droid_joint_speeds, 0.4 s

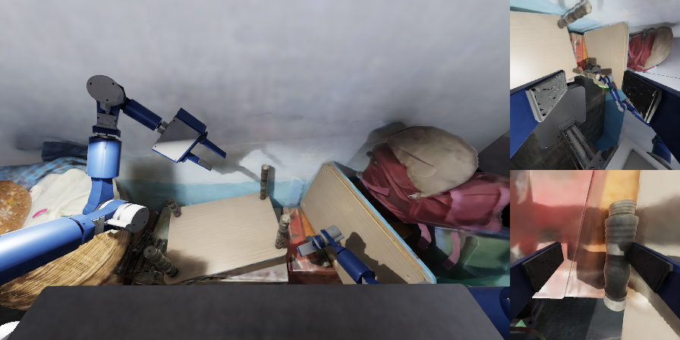R joints -80 88 73 -51 -13 49 8, 471 -297 -71, 26 -18 -95, 26 -93 25, 86. L joints -140 -96 101 -91 -54 114 -49, 550 134 500, 1 -70 -71, 2 -71 70, 69. Torso joints 384. Base. Camera 118 -2 889, 70 0 -71, 0 -100 -1

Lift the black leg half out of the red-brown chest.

[-0.01, -0.03, 0.00, -0.05, 0.11, 0.02, -0.07, 0.00, 0.00, 0.00, 0.00, 0.00, 0.00, 0.00, 0.00, 0.20, 0.000, 0.000, 0.000, 0.000]
